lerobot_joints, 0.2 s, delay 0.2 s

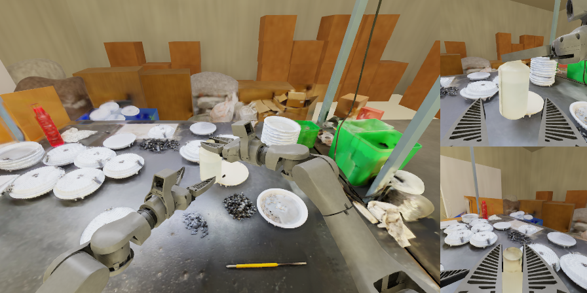R joints -60 -15 -16 -120 14 -44 27, 475 74 231, 65 73 -21, 75 -67 -1, 40. L joints 101 33 3 -137 -27 21 1, 376 108 151, 89 -41 -21, -42 -91 1, 119. Base. Camera -119 25 586, 84 0 -54, 0 -100 -1
{"right_j1.pos": -60.3, "right_j2.pos": -14.9, "right_j3.pos": -15.6, "right_j4.pos": -119.6, "right_j5.pos": 14.2, "right_j6.pos": -44.5, "right_j7.pos": 27.0, "right_grip.pos": 33, "left_j1.pos": 101.0, "left_j2.pos": 32.7, "left_j3.pos": 3.2, "left_j4.pos": -137.1, "left_j5.pos": -26.6, "left_j6.pos": 21.1, "left_j7.pos": 0.9, "left_grip.pos": 99, "forward.pos": 0.0, "left.pos": 0.0, "turn_left.pos": 0.0}

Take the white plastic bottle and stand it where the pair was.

{"right_j1.pos": -60.3, "right_j2.pos": -14.9, "right_j3.pos": -15.7, "right_j4.pos": -119.6, "right_j5.pos": 14.1, "right_j6.pos": -44.5, "right_j7.pos": 27.0, "right_grip.pos": 0, "left_j1.pos": 93.6, "left_j2.pos": 31.2, "left_j3.pos": 7.7, "left_j4.pos": -133.8, "left_j5.pos": -26.6, "left_j6.pos": 23.9, "left_j7.pos": 2.1, "left_grip.pos": 100, "forward.pos": -0.3, "left.pos": 0.0, "turn_left.pos": 0.0}
